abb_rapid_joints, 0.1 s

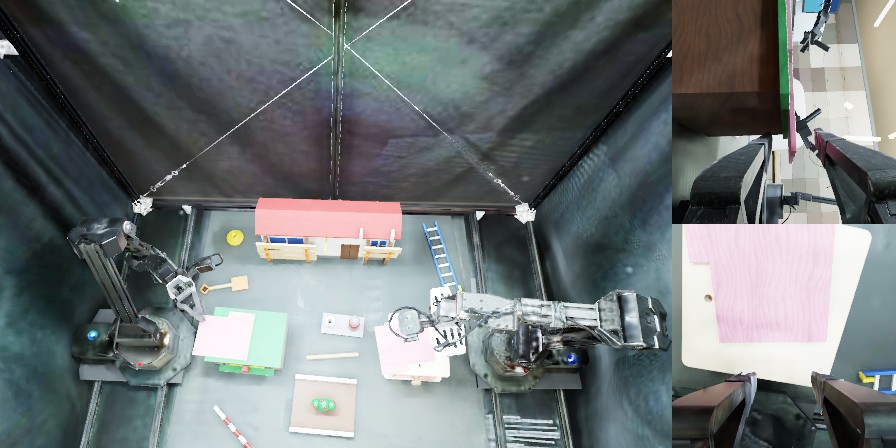R joints -8 -27 39 1 77 -16, 23 -262 164, 0 0 -100, 99 14 0, 38. L joints 92 22 59 -44 95 84, 49 326 103, -70 -71 1, 1 0 100, 32. Camera -216 4 1238, 43 -1 -90, 2 -100 2
T_ROB_R: MoveAbsJ [-8.0,-27.3,38.9,0.9,77.2,-15.6], vmax, fine, tool0;
T_ROB_R: g_MoveTo 38.2;
T_ROB_L: MoveAbsJ [92.0,22.1,59.3,-44.4,95.4,84.0], vmax, fine, tool0;
T_ROB_L: g_MoveTo 32.0;

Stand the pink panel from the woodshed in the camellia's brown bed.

T_ROB_R: g_MoveTo 37.8;
T_ROB_L: MoveAbsJ [92.0,22.1,59.4,-44.5,95.4,84.1], vmax, fine, tool0;
T_ROB_L: g_MoveTo 0.0;
